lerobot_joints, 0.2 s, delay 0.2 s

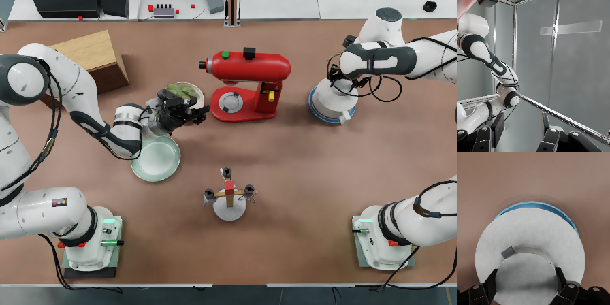R joints 24 11 -13 -130 4 140 28, 522 -420 134, 0 -1 -100, -32 -95 1, 71. L joints 9 40 -31 -139 -101 69 87, 331 112 324, -5 -74 67, 5 67 74, 50. Camera -106 22 1058, 36 1 -93, 0 -100 -1
{"right_j1.pos": 24.1, "right_j2.pos": 10.5, "right_j3.pos": -12.7, "right_j4.pos": -130.1, "right_j5.pos": 4.0, "right_j6.pos": 140.1, "right_j7.pos": 27.9, "right_grip.pos": 80, "left_j1.pos": 9.4, "left_j2.pos": 40.0, "left_j3.pos": -31.4, "left_j4.pos": -139.0, "left_j5.pos": -101.1, "left_j6.pos": 68.6, "left_j7.pos": 86.6, "left_grip.pos": 57}

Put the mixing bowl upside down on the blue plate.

{"right_j1.pos": 23.8, "right_j2.pos": 11.0, "right_j3.pos": -12.4, "right_j4.pos": -130.6, "right_j5.pos": 4.6, "right_j6.pos": 141.2, "right_j7.pos": 26.8, "right_grip.pos": 35, "left_j1.pos": 9.4, "left_j2.pos": 40.0, "left_j3.pos": -31.4, "left_j4.pos": -139.0, "left_j5.pos": -101.1, "left_j6.pos": 68.6, "left_j7.pos": 86.5, "left_grip.pos": 57}
